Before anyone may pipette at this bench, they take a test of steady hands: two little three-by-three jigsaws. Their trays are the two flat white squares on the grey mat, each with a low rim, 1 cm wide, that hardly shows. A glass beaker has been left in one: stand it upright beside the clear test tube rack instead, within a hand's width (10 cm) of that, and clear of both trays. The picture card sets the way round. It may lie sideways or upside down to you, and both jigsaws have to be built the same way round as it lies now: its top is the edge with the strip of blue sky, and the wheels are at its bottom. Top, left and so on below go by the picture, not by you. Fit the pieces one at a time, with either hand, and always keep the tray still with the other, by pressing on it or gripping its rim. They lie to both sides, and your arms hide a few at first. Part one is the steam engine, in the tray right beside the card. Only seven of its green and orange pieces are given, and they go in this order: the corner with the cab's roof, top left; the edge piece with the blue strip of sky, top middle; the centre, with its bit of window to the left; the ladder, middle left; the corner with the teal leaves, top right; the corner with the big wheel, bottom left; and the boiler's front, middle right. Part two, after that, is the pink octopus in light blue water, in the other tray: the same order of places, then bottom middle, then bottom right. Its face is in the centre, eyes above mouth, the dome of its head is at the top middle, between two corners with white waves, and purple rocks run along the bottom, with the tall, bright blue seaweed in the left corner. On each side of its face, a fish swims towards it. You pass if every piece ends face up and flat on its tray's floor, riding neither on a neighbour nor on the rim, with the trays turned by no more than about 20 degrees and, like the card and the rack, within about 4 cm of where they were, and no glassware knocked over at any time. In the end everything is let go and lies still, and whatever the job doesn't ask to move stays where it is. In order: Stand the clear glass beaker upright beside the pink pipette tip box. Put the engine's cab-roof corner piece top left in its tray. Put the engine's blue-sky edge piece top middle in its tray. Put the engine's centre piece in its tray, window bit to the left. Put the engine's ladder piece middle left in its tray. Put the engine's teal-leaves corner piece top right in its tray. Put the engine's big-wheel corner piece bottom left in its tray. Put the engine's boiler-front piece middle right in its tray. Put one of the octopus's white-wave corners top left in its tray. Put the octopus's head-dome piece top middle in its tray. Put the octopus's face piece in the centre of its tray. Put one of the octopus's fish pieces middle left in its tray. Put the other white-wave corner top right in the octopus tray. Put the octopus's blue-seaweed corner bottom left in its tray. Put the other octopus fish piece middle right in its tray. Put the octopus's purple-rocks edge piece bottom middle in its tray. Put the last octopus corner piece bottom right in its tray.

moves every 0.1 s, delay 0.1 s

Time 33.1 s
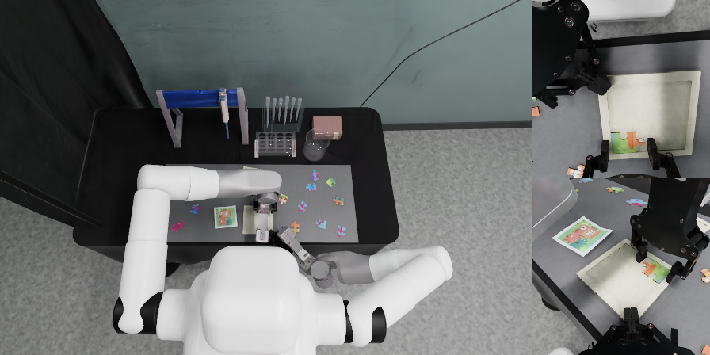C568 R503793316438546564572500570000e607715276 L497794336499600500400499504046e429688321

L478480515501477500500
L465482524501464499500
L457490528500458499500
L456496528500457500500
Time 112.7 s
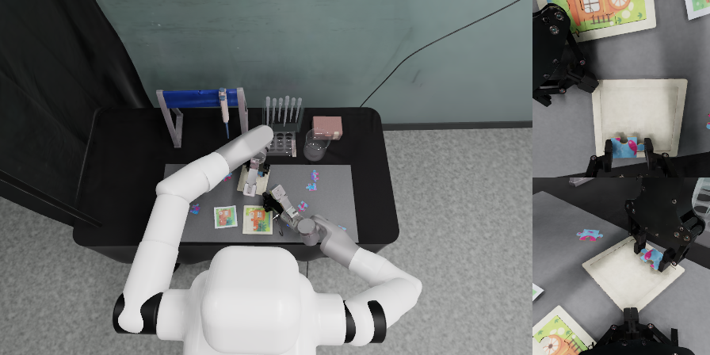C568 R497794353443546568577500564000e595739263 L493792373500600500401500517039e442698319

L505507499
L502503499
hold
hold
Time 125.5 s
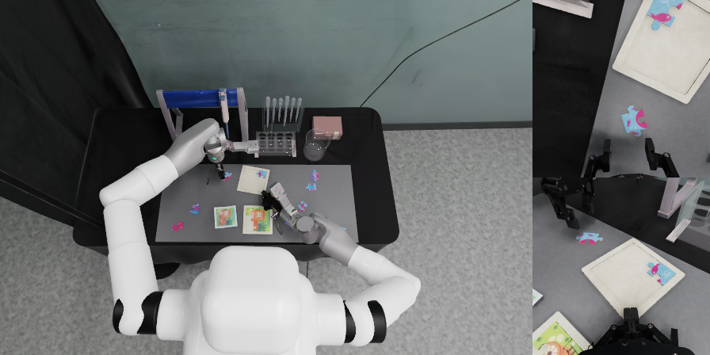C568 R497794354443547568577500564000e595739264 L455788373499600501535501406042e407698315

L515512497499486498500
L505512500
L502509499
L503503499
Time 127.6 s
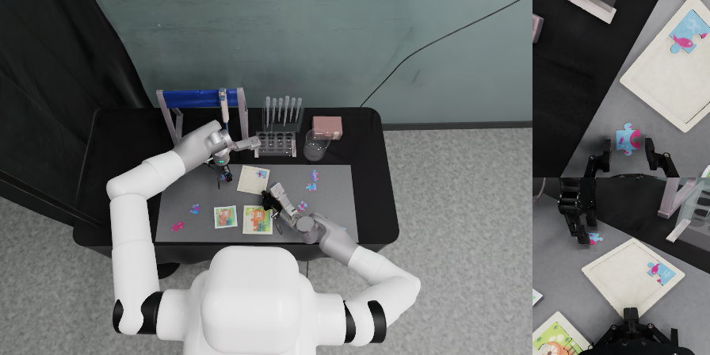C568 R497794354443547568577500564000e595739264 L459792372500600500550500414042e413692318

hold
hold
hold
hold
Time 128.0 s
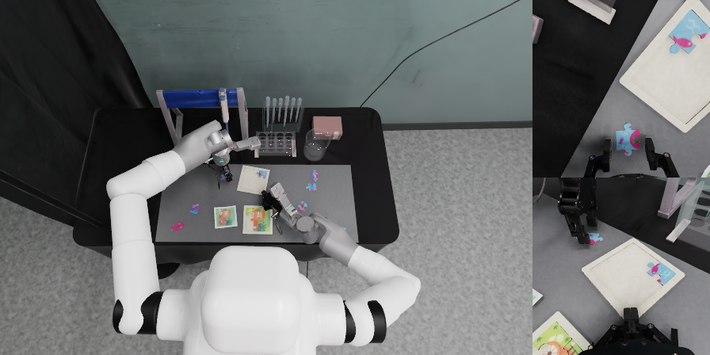C568 R497794354443547568577500564000e595739264 L459792372500600500550500414042e413692318

L499505500500499500494
L499511499500499500494
L499511498
L501508498
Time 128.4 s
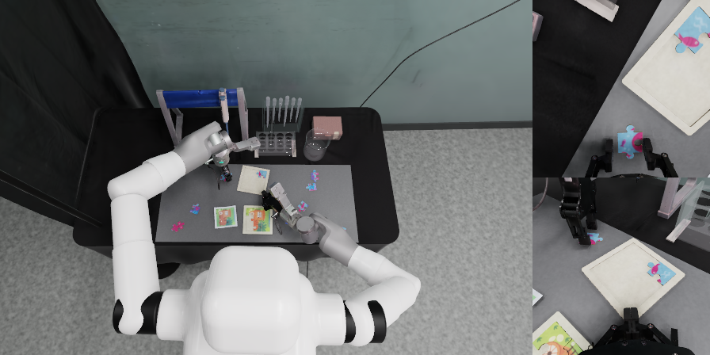C568 R497794354443547568577500564000e595739264 L459794372499600500551500414037e413693318

L501504499e504494502
L500503499e505492502
L497501501500501501486
L497501501500500501486
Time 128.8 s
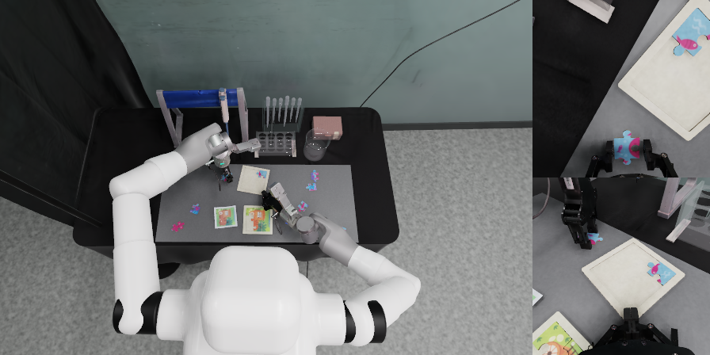C568 R497794354443547568577500564000e595739264 L460796372500600500551499414034e414692319

L498501500500500500490
L499500500500500500494
L499500500500500500494e502493501
L499500500500500500494e503493501
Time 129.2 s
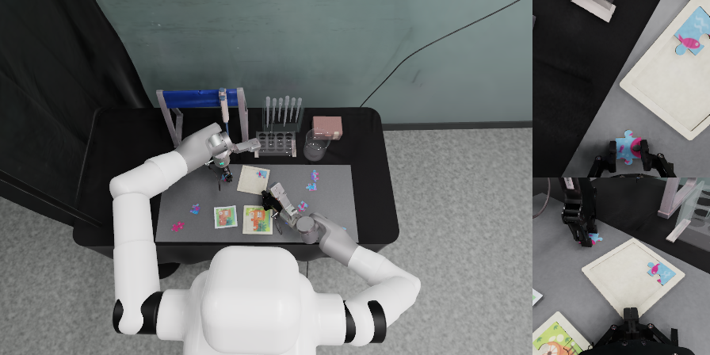C568 R497794354443547568577500564000e595739264 L459796372500600500551499414028e415692319

L499500500500500501504
hold
hold
hold
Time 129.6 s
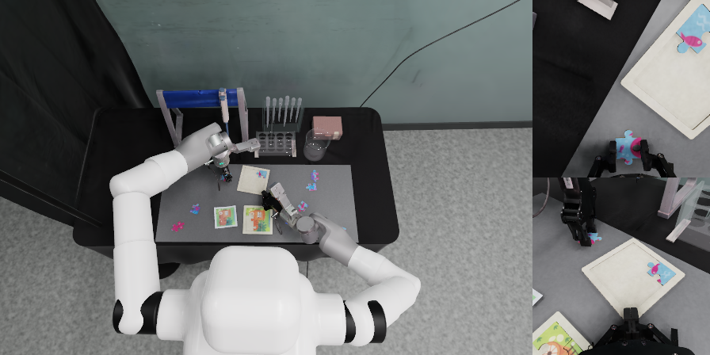C568 R497794354443547568577500564000e595739264 L459796372500600500551500414028e415690319

hold
hold
hold
hold
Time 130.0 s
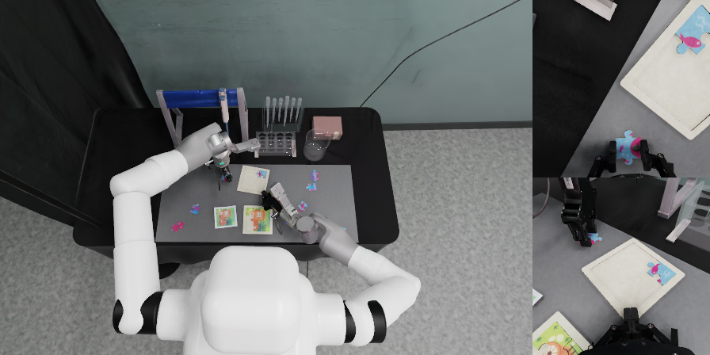C568 R497794354443547568577500564000e595739264 L459796372500600500551500414028e416690319

L500493499500505500500
L500487499500510500500
L502487500501527500500
L503491499501542500500
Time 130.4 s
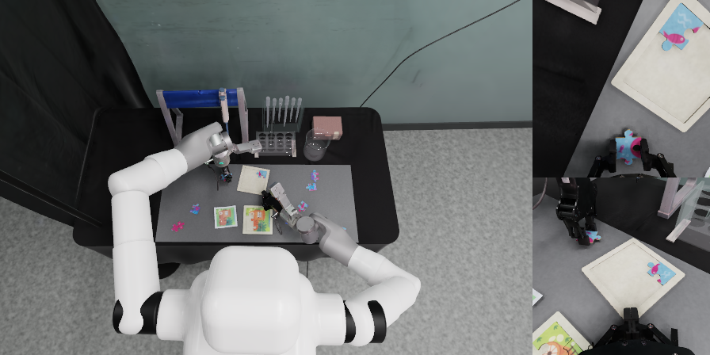C568 R497794354443547568577500564000e595739264 L460793372501600500539499408028e416687319

L505495496500548501500
L506497497500548502500
L511499497501547501500e506499501
L515499497501547501500e504505501
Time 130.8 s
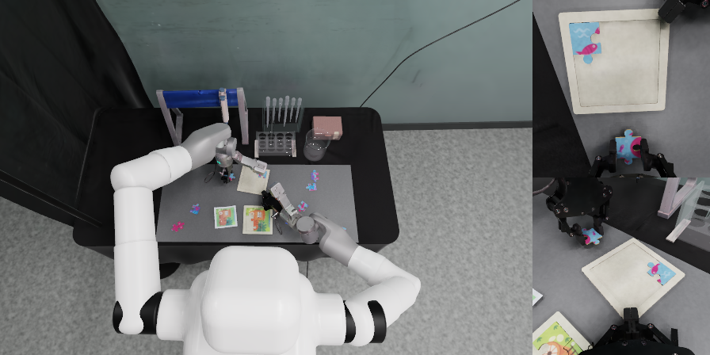C568 R497794354443547568577500564000e595739264 L463792371500600500471500404028e421680320

L522500495499546499500
L524500496499547500500
L525500498500547501500
L527499498501547500500e515511502
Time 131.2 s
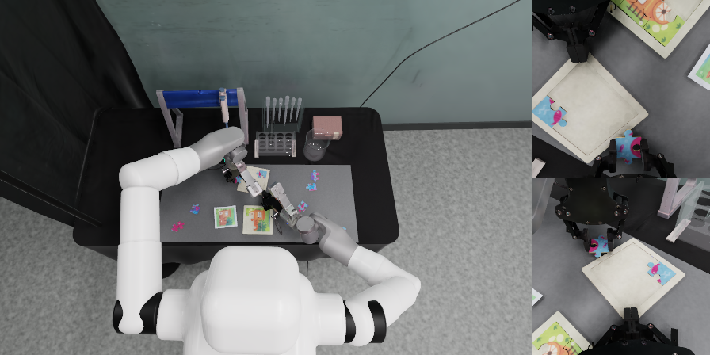C568 R497794354443547568577500564000e595739264 L471792368500600499416500446028e425681321

L532499499501547500500e516515501
L538500496499545499500
L541501497499531499500
L540502498500517500500
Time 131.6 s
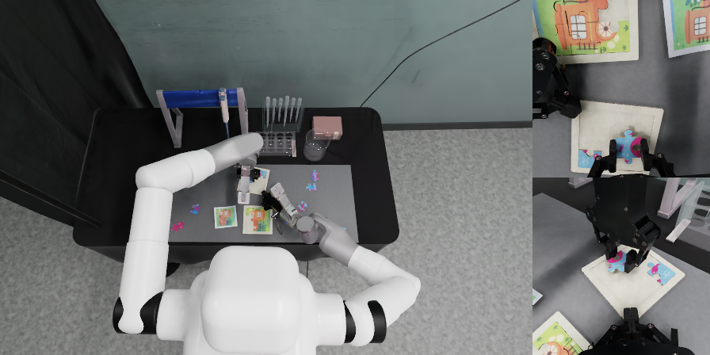C568 R497794354443547568577500564000e595739264 L484792367500600500400500508028e434685321

L528506499501507500500e517521498
L518509499e507522497
L508507498
L503502500
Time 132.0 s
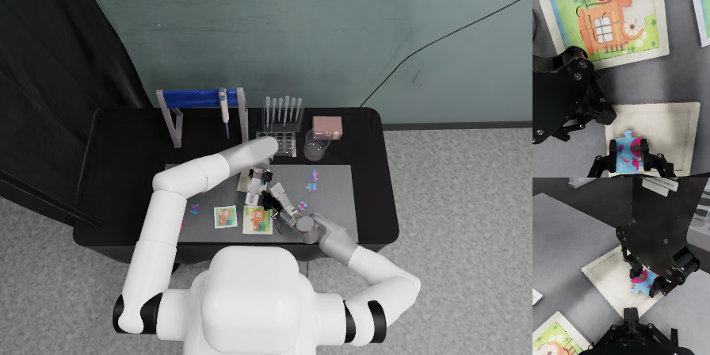C568 R497794354443547568577500564000e595739264 L494794366499600500402499519028e441691320

hold
hold
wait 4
L499501501
L499502502
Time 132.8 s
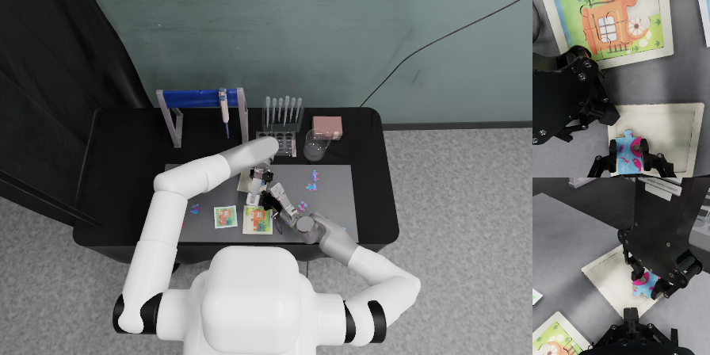C568 R497794354443547568577500564000e595739264 L494794366500600500402500519028e441692320

L499502501
hold
hold
hold
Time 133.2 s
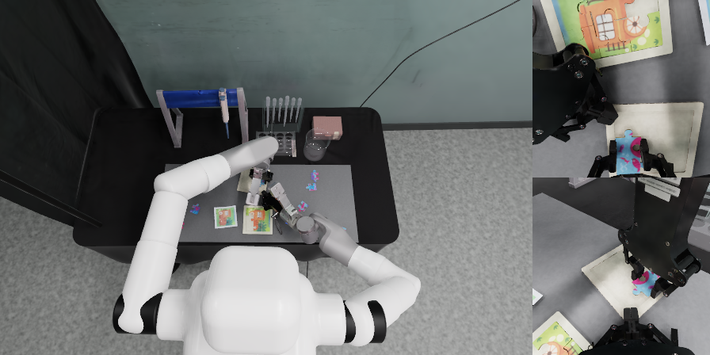C568 R497794354443547568577500564000e595739264 L494795366500600500402500519028e441692320

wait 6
L500500500500500500514
L500500500500500500508
L500500500500500500505
hold
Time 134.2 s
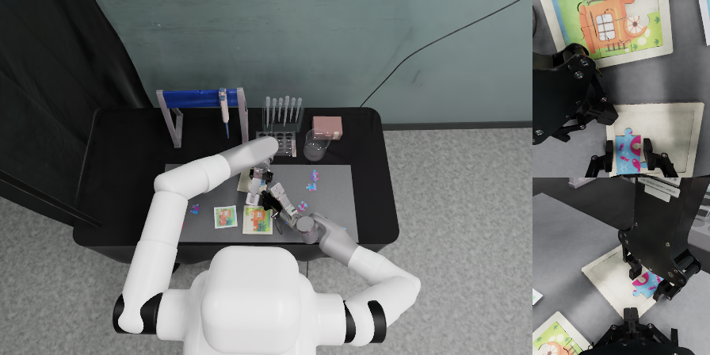C568 R497794354443547568577500564000e595739264 L494795366500600500402500519037e441692320

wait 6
L496491497500501500504
L492482495500502500500
L473479486500509500500
L457482475500515499500
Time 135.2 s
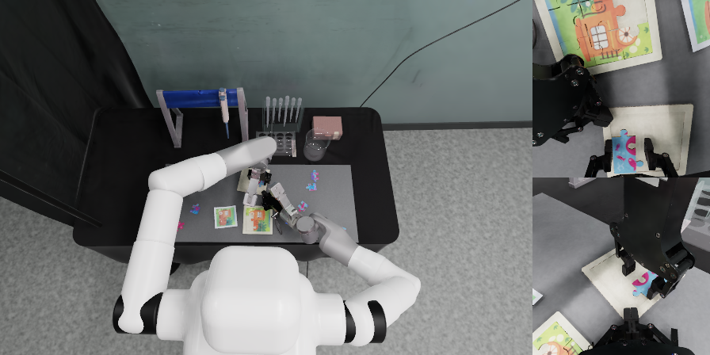C568 R497794354443547568577500564000e595739264 L491791364500600500403500523039e436688320

L445490468500518500500e435478494
L444495466500518500500e438485488
L448498464499518499500
L447498464499518500500
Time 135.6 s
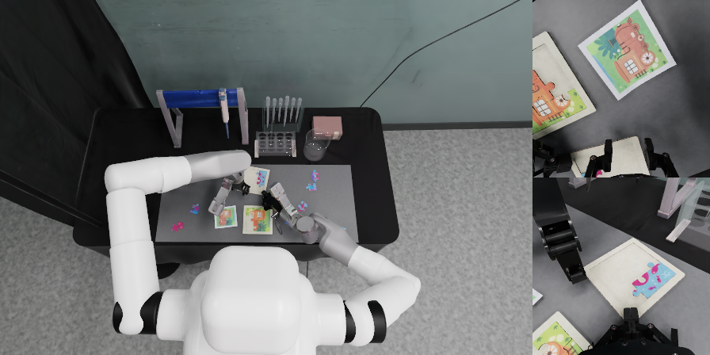C568 R497794354443547568577500564000e595739264 L467788351500600501414499550040e410680317

L446498464499518500500
L446498464499517500500
L446498464499517500500
L446499464499517499500
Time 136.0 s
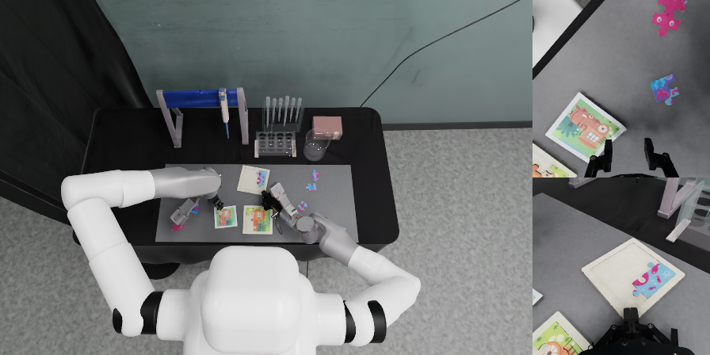C568 R497794354443547568577500564000e595739264 L448788339499600501428499570040e391677308

L446499464499517499500
L446499464500517500500
L454502469500509500500
L462506474
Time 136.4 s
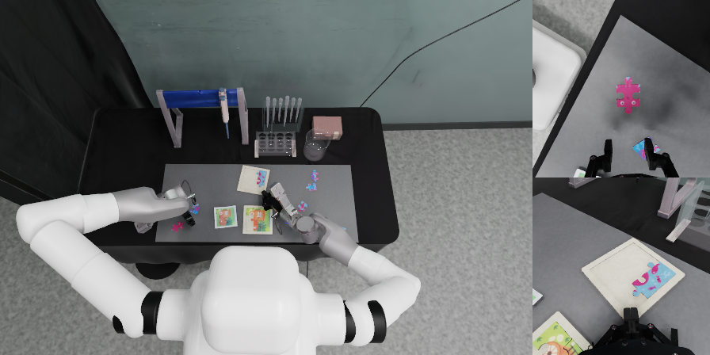C568 R497794354443547568577500564000e595739264 L426788326500600501448499586040e374676292

L477509485
L489511493e491515485
L497506499e495514492
L499503499
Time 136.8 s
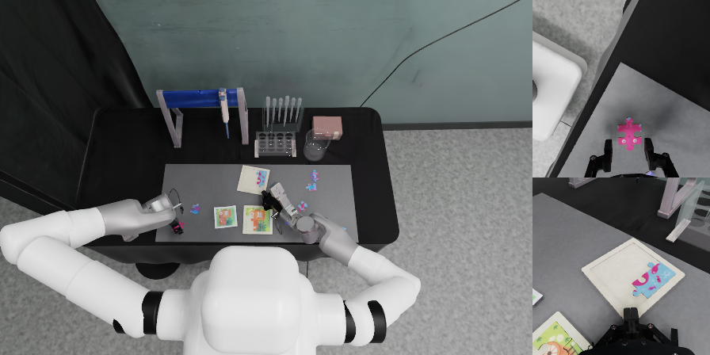C568 R497794354443547568577500564000e595739264 L417792321500600500449500586040e367678283

hold
hold
hold
hold
hold
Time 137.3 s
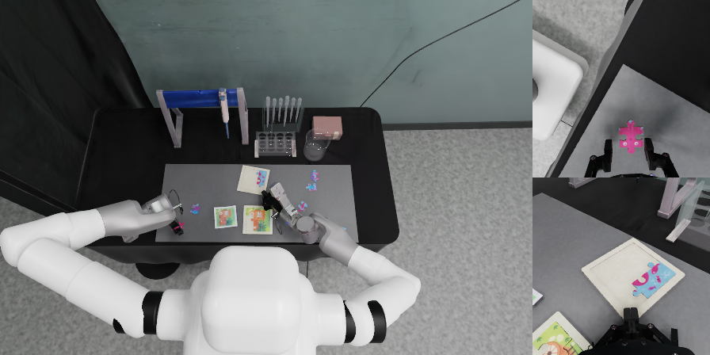C568 R497794354443547568577500564000e595739264 L417792321500600500448500586040e367680282

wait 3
L498506500500501500495
L496511501500501500495
L497511499
L499508498e498512497
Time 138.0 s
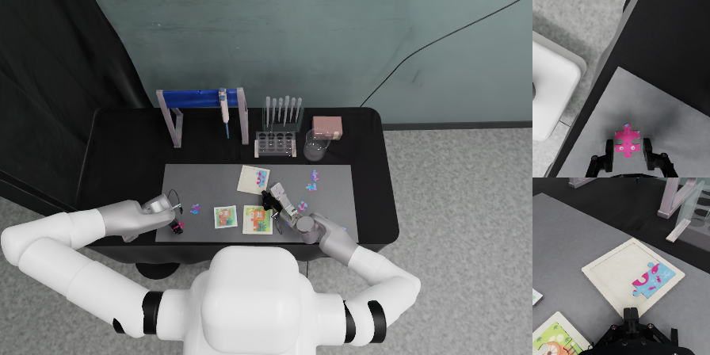C568 R497794354443547568577500564000e595739264 L416795321500600501449500586036e367680283

L500505499e497512495
L501503498
L501502499500500500486
L500502499500500500487
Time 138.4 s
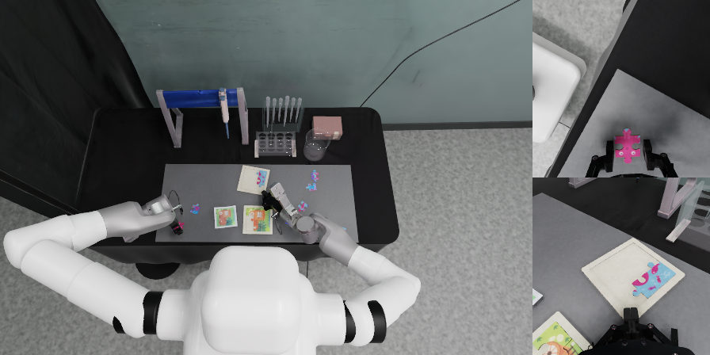C568 R497794354443547568577500564000e595739264 L416796321500600501449499586034e367683282

L501501498499500500491
L501500498499500500494
L501500498499501500494e498505497
L501500498499501500494e498505496
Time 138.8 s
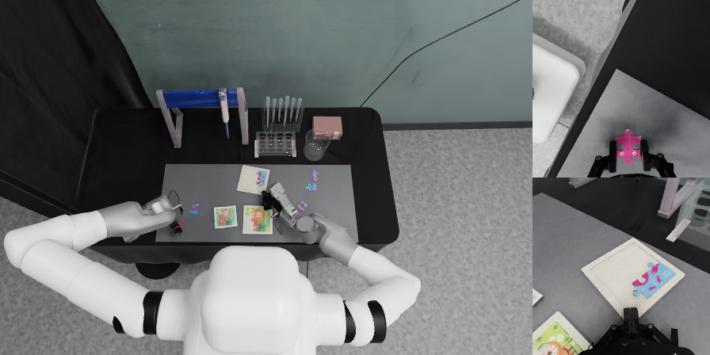C568 R497794354443547568577500564000e595739264 L416796322500600501449499586028e367683282

L500500499500499499504
hold
hold
hold
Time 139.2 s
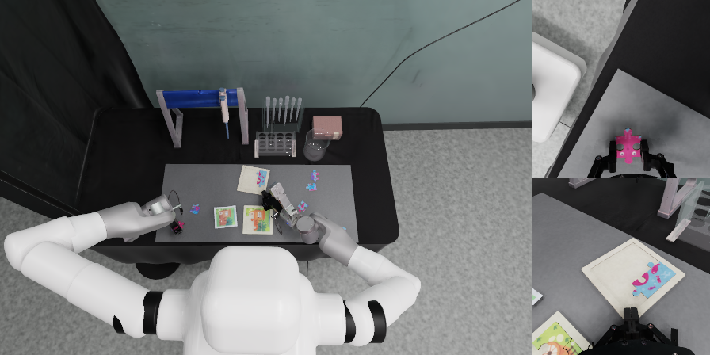C568 R497794354443547568577500564000e595739264 L416796321500600501449500586028e366685281

hold
L505492506500501500500
L510485512
L528486534501508500500
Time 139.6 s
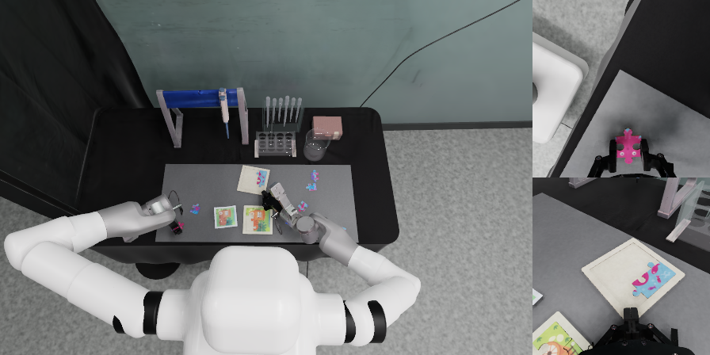C568 R497794354443547568577500564000e595739264 L417795321500600499449501586028e368684283

L541492550501515500500
L550495558502518500500
L550497556502518500500
L553498552502518500500e559488551
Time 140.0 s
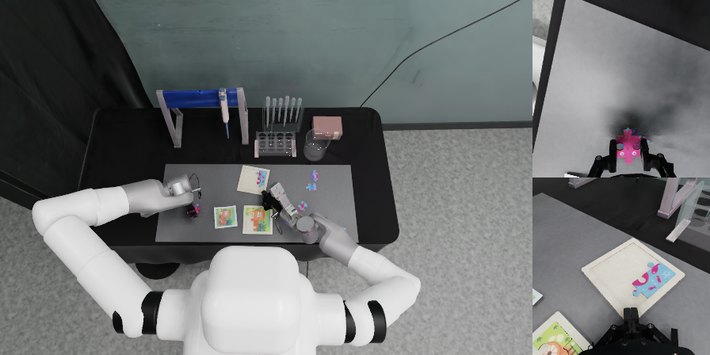C568 R497794354443547568577500564000e595739264 L433792338500600499467501594028e381682300

L554498549502519500500e563489544
L556498545501520501500
L557498544502520501500
L561499538502521500500
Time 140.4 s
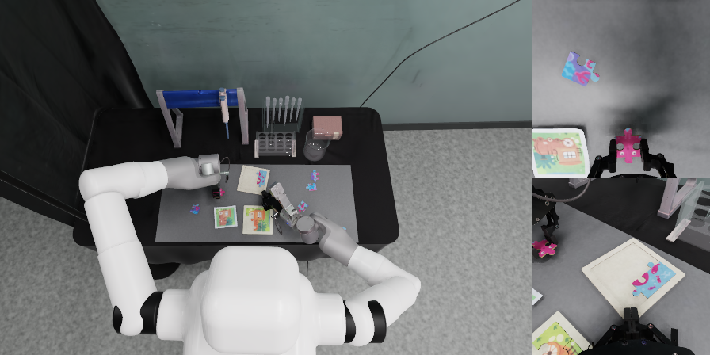C568 R497794354443547568577500564000e595739264 L456792356500600499493501600028e406679316

L563500533501521500500
L558501524501515501500
L552501518501508500500
L534505510500504500500
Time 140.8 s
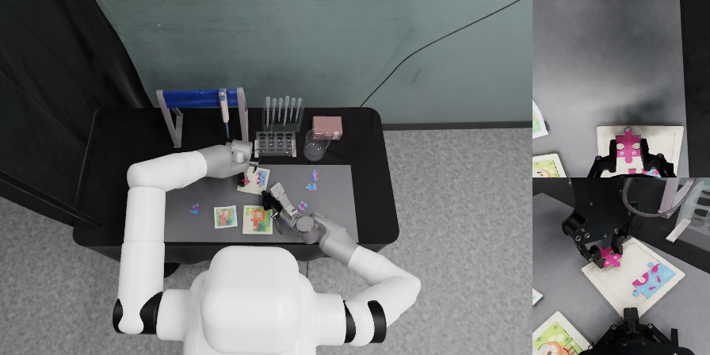C568 R497794354443547568577500564000e595739264 L479792366500600500517500599028e430682321

L519509506
L507507502
L503503501
hold
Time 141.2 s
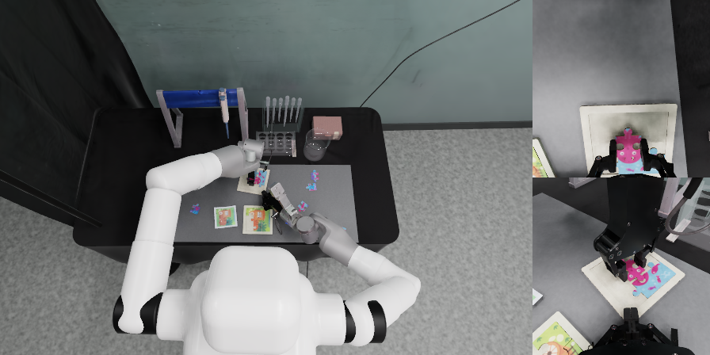C568 R497794354443547568577500564000e595739264 L486794368500600500519500598028e438687321

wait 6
L500500500
L500501500500499500500
L501501500
L500501499
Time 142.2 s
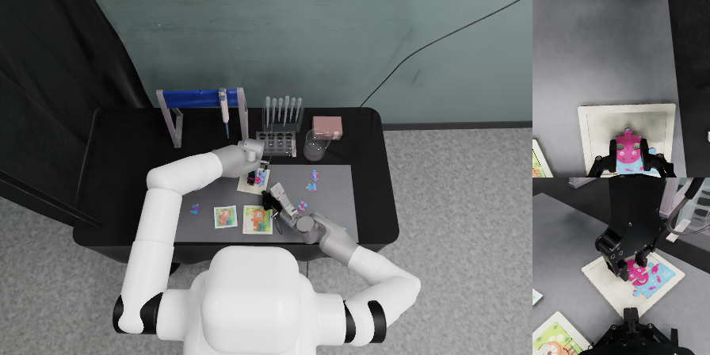C568 R497794354443547568577500564000e595739264 L486794368500600500519500598028e438687321

hold
hold
hold
hold
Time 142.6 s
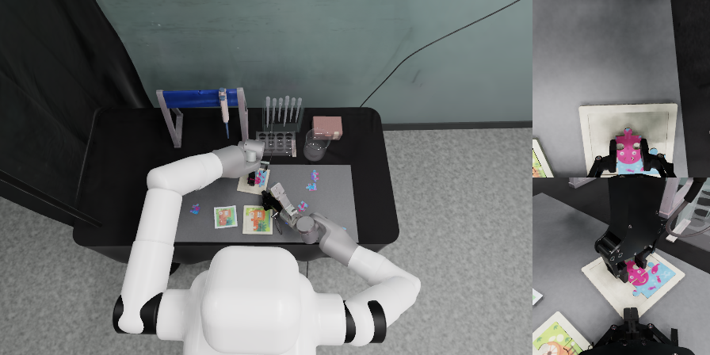C568 R497794354443547568577500564000e595739264 L486795368500600500519500598028e438687321

hold
hold
hold
hold
L501499500
hold
hold
L501500501
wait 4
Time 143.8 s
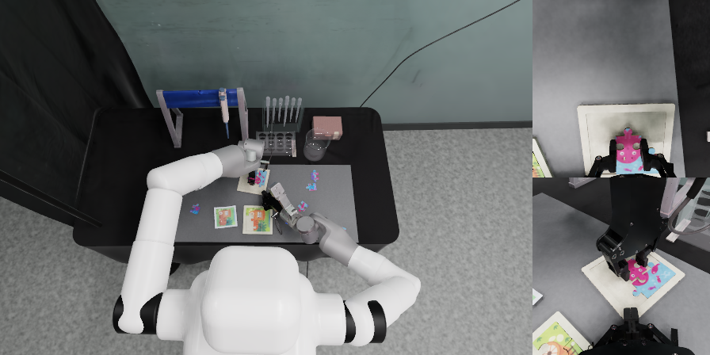C568 R497794354443547568577500564000e595739264 L486794368500600500518500598028e439687321

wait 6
L500500500500500500514
L500500500500500500508
L500500500500500500505
hold
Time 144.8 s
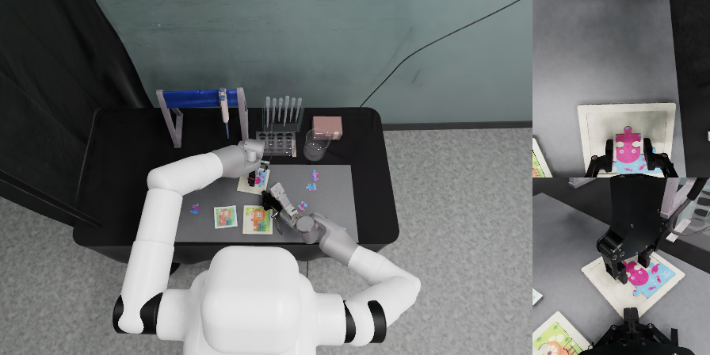C568 R497794354443547568577500564000e595739264 L486795368500600500518500598037e438687321

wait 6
R503491498501499497500 L499493499501493498500
R506482497501498495500 L499487499502487497500
R519474492504490483500 L496483499504472493464
R531467488507483472500 L495483498505460489464
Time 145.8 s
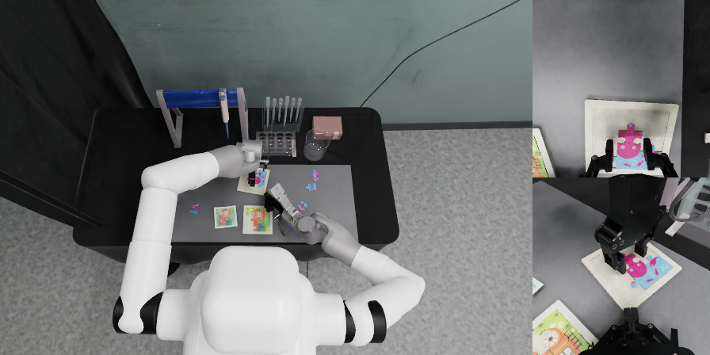C568 R500793351445553565574494567000e598735264 L486792368503600503503497600031e433687321

R540473487509477468540 L493487494502456486476
R539483485507474467540 L495491491500456484500
R543491484505472467533 L495495491498456483500e452534480
R540489484504470470514 L494496491497454481500e457525479
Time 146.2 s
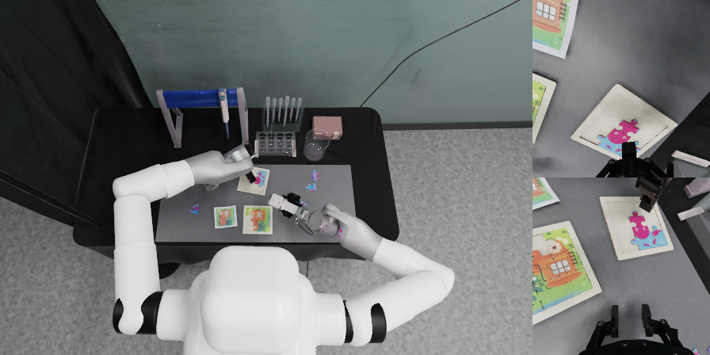C568 R517788343457575551536463586033e609718267 L485787367517598513446498584000e412696317

R543491485502468471500 L489496494495451481500e458521476
R541492485501466473500 L487498493493450480500e459522473
R542492485499464475500 L488501493492455479500
R542493483497463476500 L491501492491459479500
